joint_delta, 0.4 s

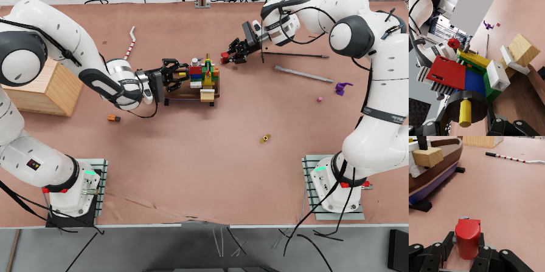R joints 7 54 15 -90 66 126 -135, 591 -115 30, -15 86 -49, 98 18 0, 38. L joints -30 17 -6 -144 -147 120 -128, 417 74 160, 39 -90 -22, -50 -1 -86, 56. Camera -225 8 1027, 37 -1 -93, -2 -100 0

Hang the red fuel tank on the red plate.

R501493499491500504500462 L500500500500500500500460
